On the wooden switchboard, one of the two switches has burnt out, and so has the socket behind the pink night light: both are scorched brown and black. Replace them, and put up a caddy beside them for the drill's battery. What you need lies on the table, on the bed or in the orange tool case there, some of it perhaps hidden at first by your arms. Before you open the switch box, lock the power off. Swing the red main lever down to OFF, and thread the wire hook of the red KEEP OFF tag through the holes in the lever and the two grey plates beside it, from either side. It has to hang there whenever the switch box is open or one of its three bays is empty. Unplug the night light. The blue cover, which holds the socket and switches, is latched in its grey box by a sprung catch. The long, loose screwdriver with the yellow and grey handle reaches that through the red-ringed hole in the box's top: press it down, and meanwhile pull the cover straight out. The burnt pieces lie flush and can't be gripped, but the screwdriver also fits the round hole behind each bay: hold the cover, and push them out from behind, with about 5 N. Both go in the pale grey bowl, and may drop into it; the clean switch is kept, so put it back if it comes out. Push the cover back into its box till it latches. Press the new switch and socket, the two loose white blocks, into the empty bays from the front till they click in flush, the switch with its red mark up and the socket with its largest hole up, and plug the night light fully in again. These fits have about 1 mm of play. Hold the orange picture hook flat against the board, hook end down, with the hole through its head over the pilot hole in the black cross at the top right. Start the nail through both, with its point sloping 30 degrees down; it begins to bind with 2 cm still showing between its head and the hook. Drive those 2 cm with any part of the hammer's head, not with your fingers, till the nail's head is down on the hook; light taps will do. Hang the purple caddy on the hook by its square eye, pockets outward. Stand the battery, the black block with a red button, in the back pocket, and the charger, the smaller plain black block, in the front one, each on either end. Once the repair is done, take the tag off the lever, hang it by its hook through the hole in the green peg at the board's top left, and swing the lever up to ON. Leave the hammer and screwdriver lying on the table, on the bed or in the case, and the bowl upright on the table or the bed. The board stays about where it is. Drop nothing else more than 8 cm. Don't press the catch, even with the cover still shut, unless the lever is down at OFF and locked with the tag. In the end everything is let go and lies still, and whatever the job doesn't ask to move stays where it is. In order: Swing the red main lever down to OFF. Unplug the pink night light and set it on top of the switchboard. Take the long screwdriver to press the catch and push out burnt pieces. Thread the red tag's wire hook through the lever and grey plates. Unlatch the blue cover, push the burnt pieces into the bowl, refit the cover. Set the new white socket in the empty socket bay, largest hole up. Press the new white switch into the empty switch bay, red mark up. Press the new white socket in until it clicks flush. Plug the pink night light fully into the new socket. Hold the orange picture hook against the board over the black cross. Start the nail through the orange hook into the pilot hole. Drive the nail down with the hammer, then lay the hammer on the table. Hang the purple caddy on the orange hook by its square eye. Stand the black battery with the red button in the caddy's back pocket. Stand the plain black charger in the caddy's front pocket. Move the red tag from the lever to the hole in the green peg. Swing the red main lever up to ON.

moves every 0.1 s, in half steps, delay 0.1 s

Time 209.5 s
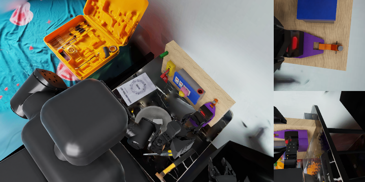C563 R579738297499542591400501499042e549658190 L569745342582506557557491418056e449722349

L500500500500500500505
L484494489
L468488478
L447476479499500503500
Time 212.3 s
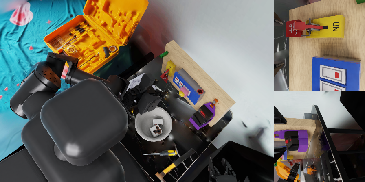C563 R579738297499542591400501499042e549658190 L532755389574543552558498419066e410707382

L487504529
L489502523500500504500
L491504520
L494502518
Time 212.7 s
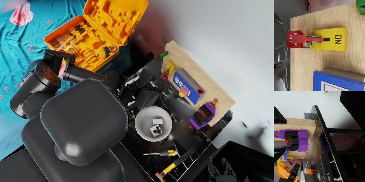C563 R579738297499542591400501499042e549658190 L529756394572546551558499419066e408705384

L493502516499500503500
L492502517
L493502519499500503500
L495502510
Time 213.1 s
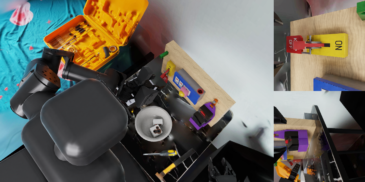C563 R579738297499542591400501499042e549658190 L528757396572547551558499419066e407704384

L497498507e495504496
Le497506495
hold
hold
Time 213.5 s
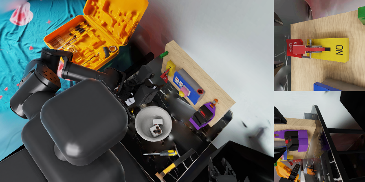C563 R579738297499542591400501499042e549658190 L527757398571548551559499419066e406704384

hold
L513504502500500500491
L521508504501500502491
L523508507501500502494
L517506508
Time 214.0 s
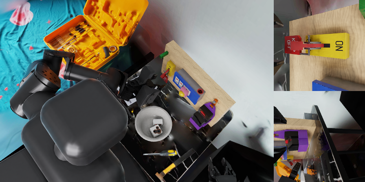C563 R579738297499542591400501499042e549658190 L530758398571548551558499419059e408705384

L513506506
L511504507
L511502507
L511502510
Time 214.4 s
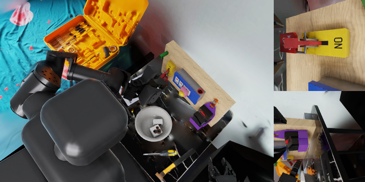C563 R579738297499542591400501499042e549658190 L533759399571548551558499419059e411706383

L511502510
L505500509
L500500504
hold
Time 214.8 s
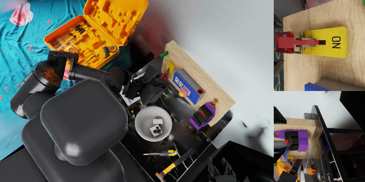C563 R579738297499542591400501499042e549658190 L535759400571548551558500419059e413706383

hold
L499500503500500500460
L499500503500500500460
L499500503500500500460
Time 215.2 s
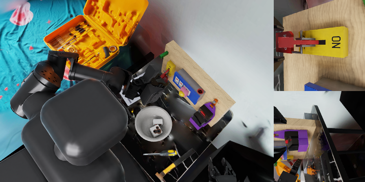C563 R579738297499542591400501499042e549658190 L535759400571548551558500419042e413706383

L499500503500500500464
L499500503500500500464
L498500504501500502464
L498500504
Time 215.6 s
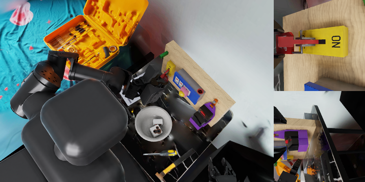C563 R579738297499542591400501499042e549658190 L535759399572548550558500418037e413706383

hold
hold
hold
L501500497500498504490
L503500489501498509490
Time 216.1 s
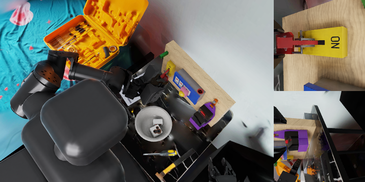C563 R579738297499542591400501499042e549658190 L535759400571549551558501419037e413706384

L508500479496500512490
L512500467491502512490
L514496466488502512490
L513498464488502512490
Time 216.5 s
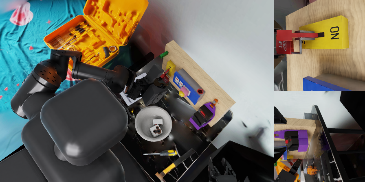C563 R579738297499542591400501499042e549658190 L535759397566556550559503419037e417706384

L512496458491502512490
L510498452489502513490
L489476451491502508490
L467456454496502505490
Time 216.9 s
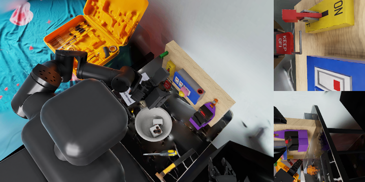C563 R579738297499542591400501499042e549658190 L536759388560566545558503419037e421706384

L473430475
L489412493
L493412530e485478518
L488430549501500495490e475474517
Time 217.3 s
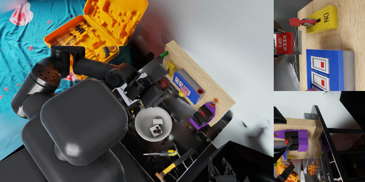C563 R579738297499542591400501499042e549658190 L531745385558568543557503418037e418702387

L485458552
L490476541
L495486531
L497490525
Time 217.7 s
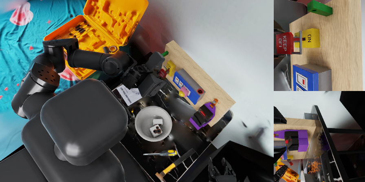C563 R579738297499542591400501499042e549658190 L528737393560567544557502418037e414698390

L497494518
L502496515
L505498516
L507498515
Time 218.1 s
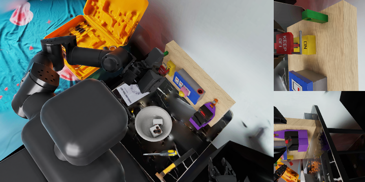C563 R579738297499542591400501499042e549658190 L528737397560567544557502418037e413696391

L507498515
L507498515
L507496512
L506498506
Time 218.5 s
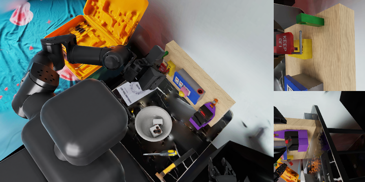C563 R579738297499542591400501499042e549658190 L529737400559567544558503418037e414695392

L504498500
hold
hold
hold
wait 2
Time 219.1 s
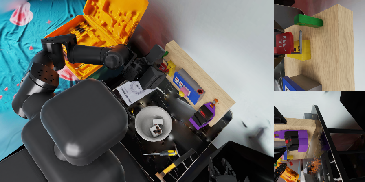C563 R579738297499542591400501499042e549658190 L529736401559567544558503418037e414695392

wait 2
L497498507
L493498511498498504490
L489498516499496503490
L491498520502498499490
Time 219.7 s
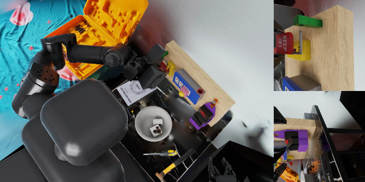C563 R579738297499542591400501499042e549658190 L529736401559568543558502418037e414695392

L491502520504498495490
L491502520505498492490
L491502520506500491490
L490502518507500493490
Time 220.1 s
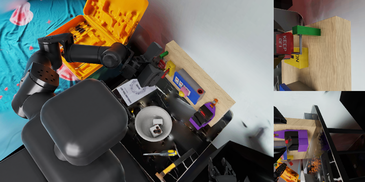C563 R579738297499542591400501499042e549658190 L528736405561564546558502419037e411694392

L492502514506498494490
L496502512504500495490
L494502513504500495490
L492502514506498494490
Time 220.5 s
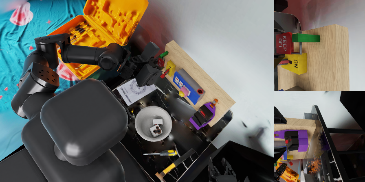C563 R579738297499542591400501499042e549658190 L527736408564560548558502419037e407694392

L495502508
hold
hold
hold
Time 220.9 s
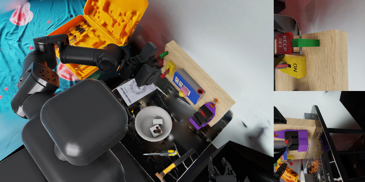C563 R579738297499542591400501499042e549658190 L526736409565557550559503419037e406694391

L498500501500500500514
L498500501498500501514
L498500501498500501512
hold
hold
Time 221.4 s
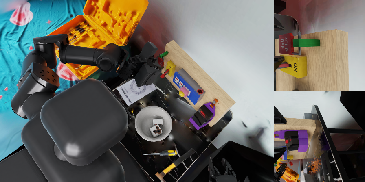C563 R579738297499542591400501499042e549658190 L526736409565558549559502419049e406694391

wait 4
L484500489
L471500480
L471502476
L478502479
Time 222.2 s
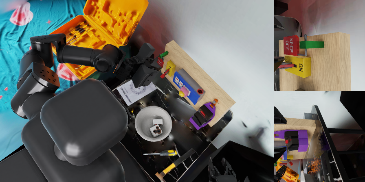C563 R579738297499542591400501499042e549658190 L523736407565558549559503419049e403693391

L482502483
L484500486
L487500489
L488500491
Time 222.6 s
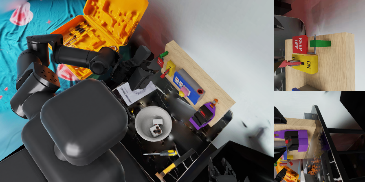C563 R579738297499542591400501499042e549658190 L519736404565558549559502419049e399691391

L488500491
L487500489
L493500493
L498500497
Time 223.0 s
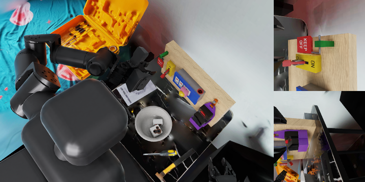C563 R579738297499542591400501499042e549658190 L517736402565558549559502419049e397690391

hold
hold
hold
L511526487502506499460
L520552476502512499460
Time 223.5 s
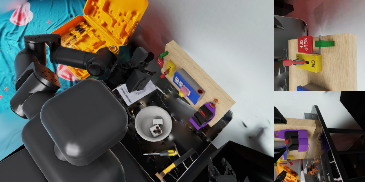C563 R579738297499542591400501499042e549658190 L517737402566557549558503419044e397691390

L522566468498512501462
L524564474498510501481
L528564473498512501495
L525564475498512501500
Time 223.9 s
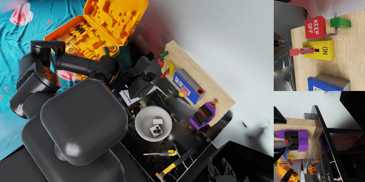C563 R579738297499542591400501499042e549658190 L522748397570557543551503414000e401697388

L534538498498506501500
L548516520
L532480518
L504462502
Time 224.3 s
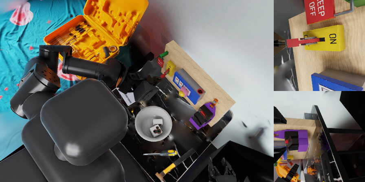C563 R579738297499542591400501499042e549658190 L529754396571557540547502412000e406701387

L491454494
L490452492
L497444495e490492504
L503440501e495494503
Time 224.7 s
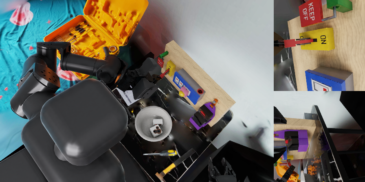C563 R579738297499542591400501499042e549658190 L527748395570559539547503412000e406698388

L510438505
L512444509
L510456508
L510464508
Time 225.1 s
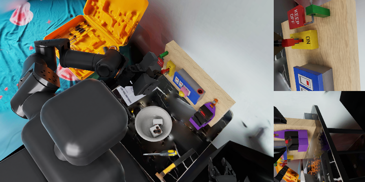C563 R579738297499542591400501499042e549658190 L528737395571558540547502412000e406697390

L505480504
L504490502
L500494500
L496498498
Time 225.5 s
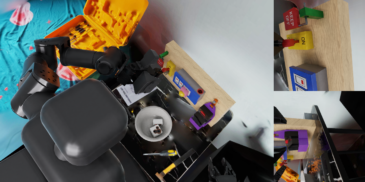C563 R579738297499542591400501499042e549658190 L528735396571558540547502412000e406696390

L492500495
L491504494
L491508494
L495506496
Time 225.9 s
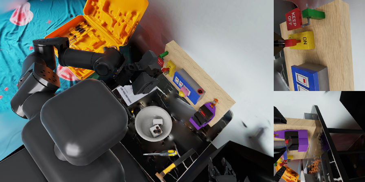C563 R579738297499542591400501499042e549658190 L527735395572557540548502412000e405696390

L498502497
hold
hold
L475498482500502500540
L453496465500502500540
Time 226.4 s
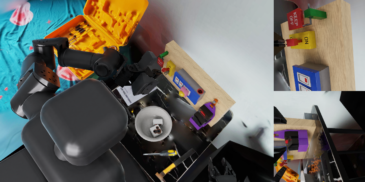C563 R579738297499542591400501499042e549658190 L526735394572557540547502412004e403695390

L450496460500502500540
L470496474500500500540
L476496480500500500530
L474496481500500500518
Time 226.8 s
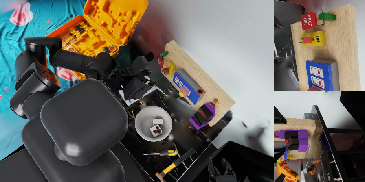C563 R579738297499542591400501499042e549658190 L518735388572557540547503412058e396692389

L474498481500500500506
L481498484
L484498486
L487498489
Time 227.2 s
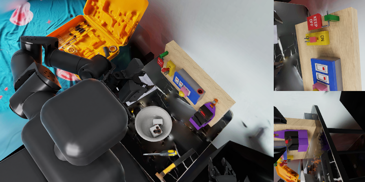C563 R579738297499542591400501499042e549658190 L513734385572557540547502412069e393690389

L488500491
L488500491
L487500489
L489500490
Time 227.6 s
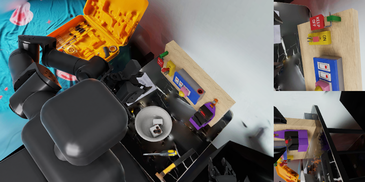C563 R579738297499542591400501499042e549658190 L511734383572557540547502412069e391689389

L494500494
hold
hold
hold
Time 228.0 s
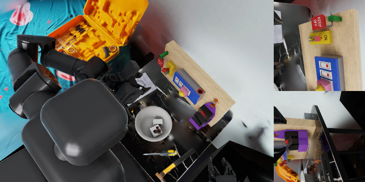C563 R579738297499542591400501499042e549658190 L510734382572557540547502412069e390688389

hold
hold
hold
hold
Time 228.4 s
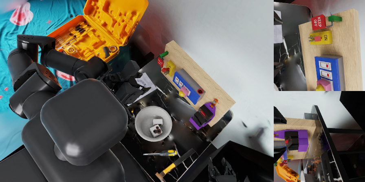C563 R579738297499542591400501499042e549658190 L510734382572557540547502412069e390688389

hold
hold
hold
hold
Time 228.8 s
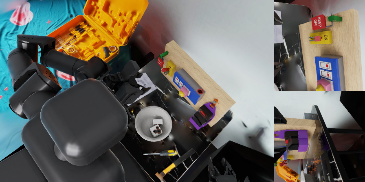C563 R579738297499542591400501499042e549658190 L510734382572557540547502412069e390688389

hold
hold
hold
hold
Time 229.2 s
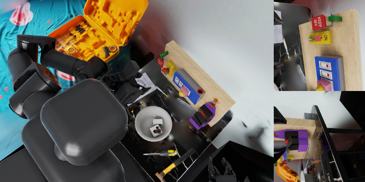C563 R579738297499542591400501499042e549658190 L510734382572557540547502412069e390688389

done
